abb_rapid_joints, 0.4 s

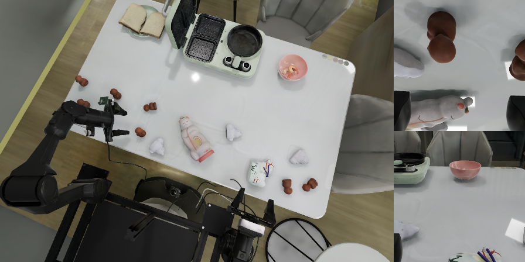R joints 0 -1 3 -1 7 0, 183 -290 183, 99 -1 -11, 0 -100 4, 84. L joints 21 84 -48 -42 62 -73, 276 264 129, 25 -50 -83, 90 43 1, 61. Camera 177 -74 944, 20 7 -98, 34 -94 0
T_ROB_R: MoveAbsJ [0.0,-1.3,3.0,-0.8,7.4,0.5], vmax, fine, tool0;
T_ROB_R: g_MoveTo 83.6;
T_ROB_L: MoveAbsJ [21.2,83.7,-48.1,-41.7,62.4,-72.5], vmax, fine, tool0;
T_ROB_L: g_MoveTo 61.1;

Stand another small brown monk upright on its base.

T_ROB_L: MoveAbsJ [12.5,104.2,-60.7,-50.2,48.2,-75.6], vmax, fine, tool0;
T_ROB_L: g_MoveTo 62.0;
